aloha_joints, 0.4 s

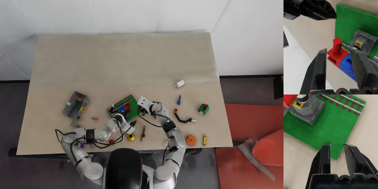R joints -60 -33 41 24 23 39 44, 373 -32 45, 26 59 -77, 92 -40 1, 18. L joints -74 58 -80 -34 24 40 -41, 327 35 109, 62 -38 -69, -42 58 -70, 30. Camera 26 -43 1092, 38 1 -92, 4 -100 1
[-1.295, 1.008, -1.394, -0.601, 0.423, 0.706, -0.719, 0.37, -1.049, -0.579, 0.709, 0.416, 0.398, 0.674, 0.774, 0.22]

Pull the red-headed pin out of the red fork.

[-1.278, 0.984, -1.397, -0.538, 0.419, 0.673, -0.672, 0.36, -1.050, -0.579, 0.709, 0.413, 0.402, 0.673, 0.777, 0.22]
